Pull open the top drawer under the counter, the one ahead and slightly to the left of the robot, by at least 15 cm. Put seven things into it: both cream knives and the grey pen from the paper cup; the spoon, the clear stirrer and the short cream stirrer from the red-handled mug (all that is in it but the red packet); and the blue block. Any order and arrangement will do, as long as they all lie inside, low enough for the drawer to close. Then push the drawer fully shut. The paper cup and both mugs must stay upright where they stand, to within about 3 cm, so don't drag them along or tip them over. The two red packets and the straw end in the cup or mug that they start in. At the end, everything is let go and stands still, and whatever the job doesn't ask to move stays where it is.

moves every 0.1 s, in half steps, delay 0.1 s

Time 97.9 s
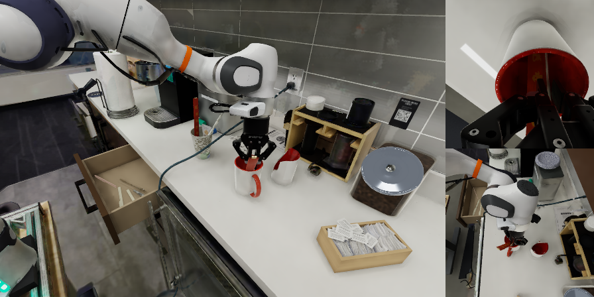C534 R525607382497597476600503499013e419509355

hold
hold
R502498499500500500487
R502500499500500500487
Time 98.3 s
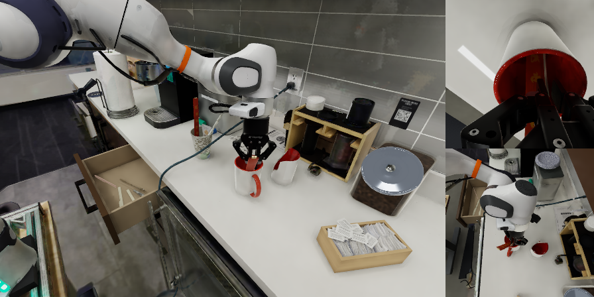C534 R525607383498597477600502499010e419508354

R502500499500500500490
hold
hold
hold
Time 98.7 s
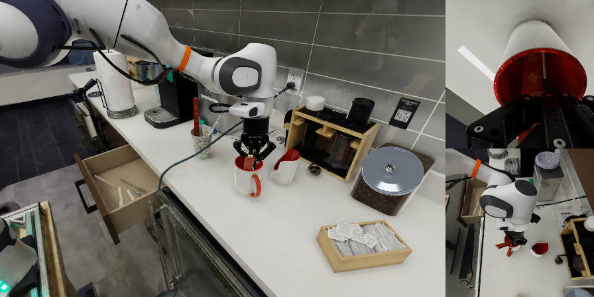C534 R525606382498597477600502499002e419508354

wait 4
R501484504
R501468508
R501444510
R499424511
R497400503
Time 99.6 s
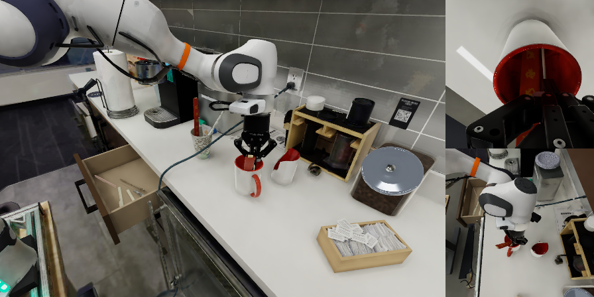C534 R526602383499597478600500499002e418507354

R496386493
R495382483
R495382477497498505499
R493402479497496505499
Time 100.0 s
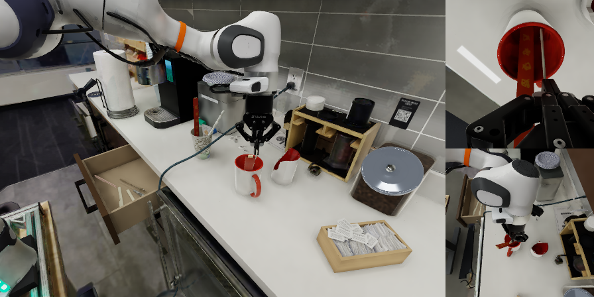C534 R526585381500597478600499497002e415504352

R495420485498496507499
R496452493500496506499
R497478497500496506499
R496494501500496506499
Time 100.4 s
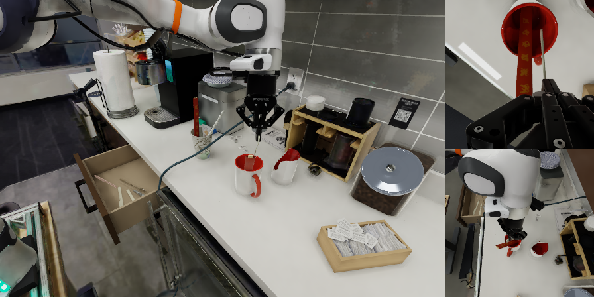C534 R526576379500597477600499497002e414502351

R496500501500496506499
R496500501500496506499
R496500501500496506499
hold
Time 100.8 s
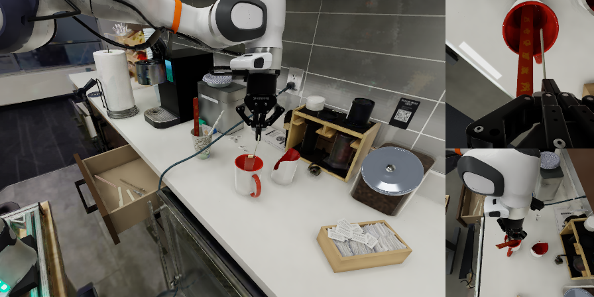C534 R525576378499597477600501498002e414502351

R501500504
R504500505
R505502503
R503502503
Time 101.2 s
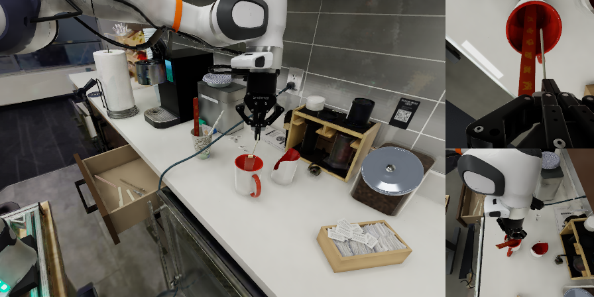C534 R525575378498597477600502499002e415503351

hold
hold
hold
hold
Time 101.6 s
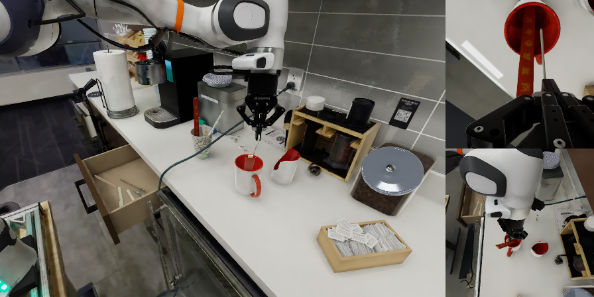C534 R526576379498597477600502499002e415503351

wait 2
R482490508505498503499
R464480518511496507499
R424478543522492516499
R390480565531486524499
R356486582541482529499
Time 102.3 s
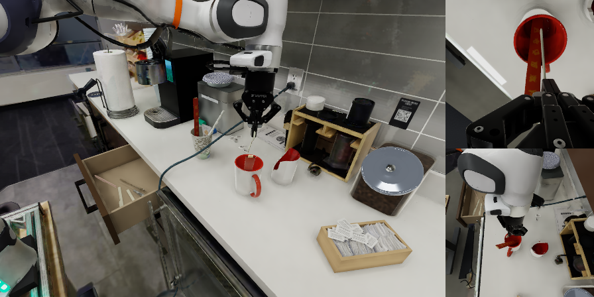C534 R520574385492599486600509503002e413501350

R333492589544480532499
R320502587544480532499
R312512581543478530499
R309528572540478525499
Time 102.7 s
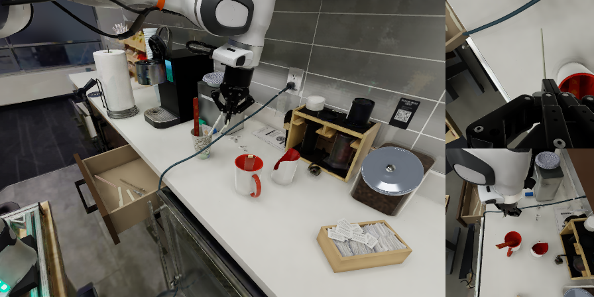C534 R498573402475597507596523517002e406495347

R310544563536478520499
R315562553531480511499
R315576545527482506499
R316588536523482501499
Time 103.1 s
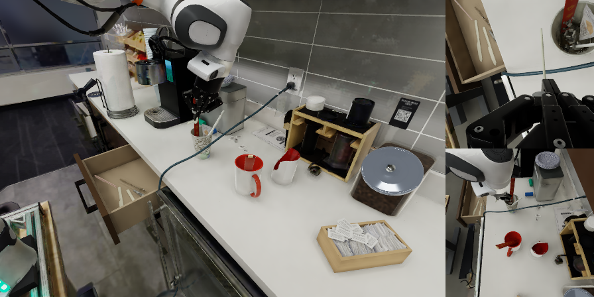C534 R473579415463591520589530534002e396488344

R316594530520482496499
R317596525519482494499
R318596523518484492499
R322596521518484492499
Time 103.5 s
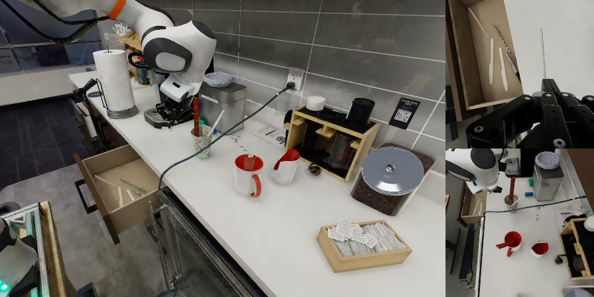C534 R447592424458587525584527547002e387484342

R325596518518484492499
R331596516518484492499
R333594518518484492499
R337594517518482490499
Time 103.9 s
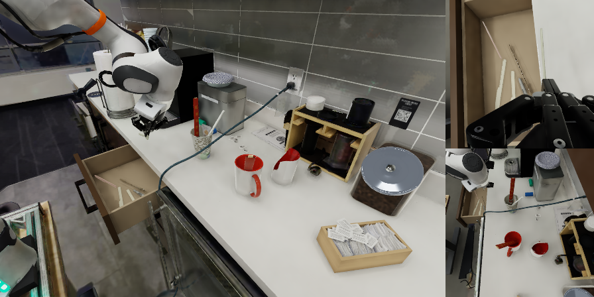C534 R425604431456584530580522556002e381482342

R340594518518482490499
R342596517518482490499
R346598518516482491499
R362614515514482491499
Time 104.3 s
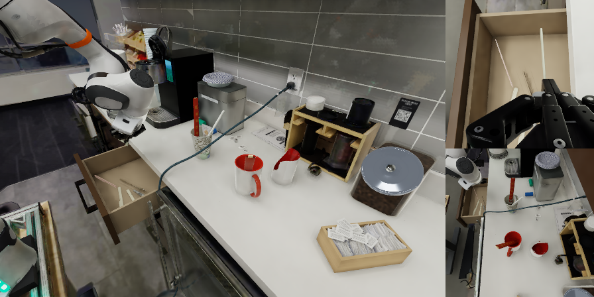C534 R396617439452580536573513567002e378483347

R377626514514482491499
R411646505512486492499
R442660497510488493499
R475668489508490493499
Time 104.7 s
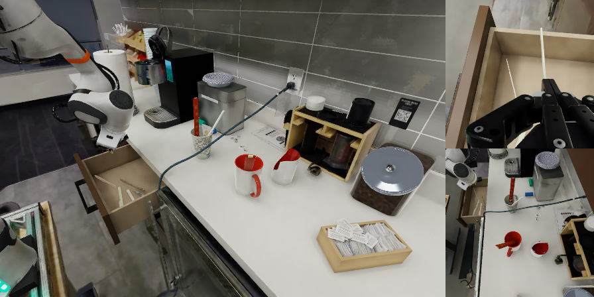C534 R377633443450577540567505574002e382488358

R499672490506492494499
R511666490504494494499
R515660489503496495499
R519636486
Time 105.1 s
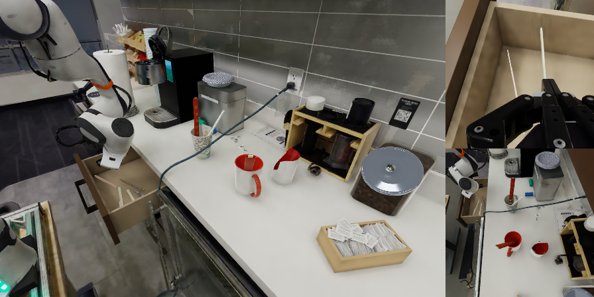C534 R375653444448574542564501577002e393500371

R520616483498500494499
R517580482496500493499
R517550480493500492499
R514528477493498492533
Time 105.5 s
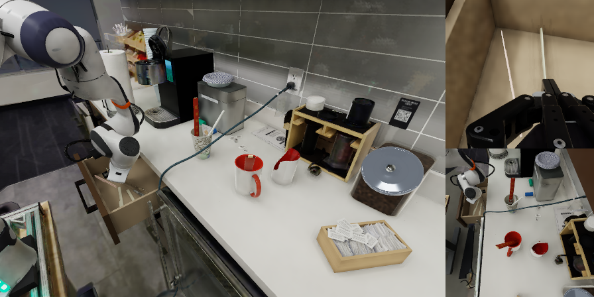C534 R375666445447572544564500577002e400510378

R512518473493498490533
R511514469493498490529
R510516467491498490519
R505514469492498494510
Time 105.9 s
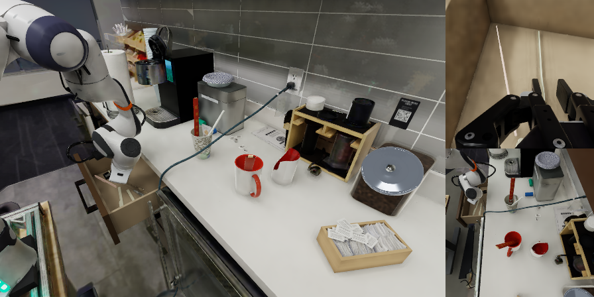C534 R377667445449574544564499577034e401512378

R500510473494498496500
R498506482
R499500490
R499496498
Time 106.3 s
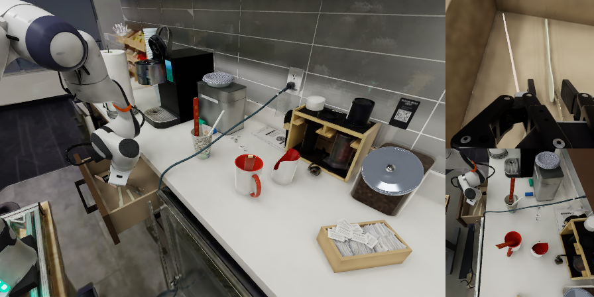C534 R377669442450576541564500577034e401512379

R501494502
R501494502
R503494501
R503494501
R501494502
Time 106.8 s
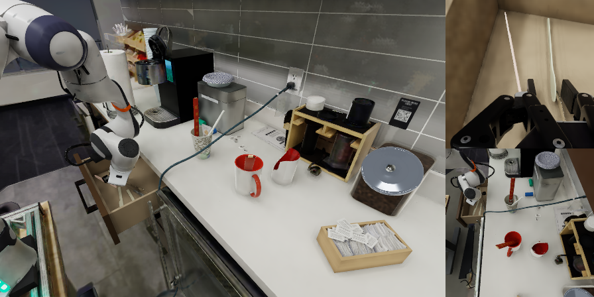C534 R377668442450576541563500577034e400512379

R500496500
hold
hold
hold
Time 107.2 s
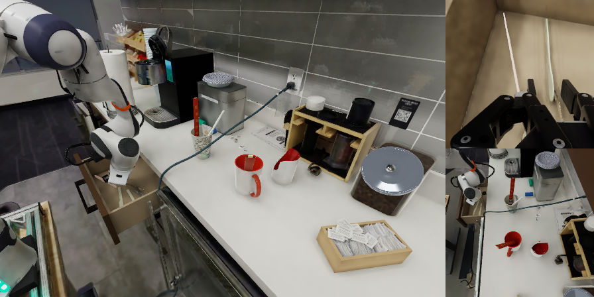C534 R377668442450576541563500577034e399510378

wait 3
R499476503499498498500
R499452503
R498406501499494492500
R497368499501492489500
R496328495500488485500
R497302490500486481500
